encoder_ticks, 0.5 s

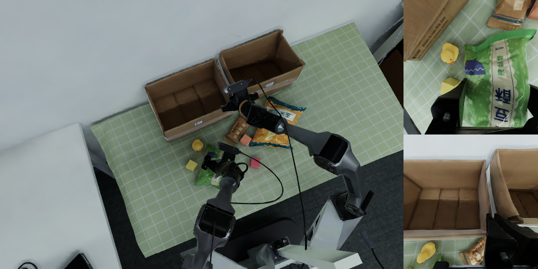R joints 34 126 -100 -39 35 57, 524 -56 155, 68 2 -73, 3 -100 0, 7. L joints -42 113 -58 34 31 -33, 313 91 38, 33 7 -94, -59 -76 -27, 92. Camera 94 238 1312, 27 -10 -96, -37 -93 0
2440,3480,914,1602,2448,2697,7,1567,3329,1389,2439,2401,1678,92

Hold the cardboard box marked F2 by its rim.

2440,3480,914,1602,2448,2697,3,1575,3265,1365,2365,2471,1781,89
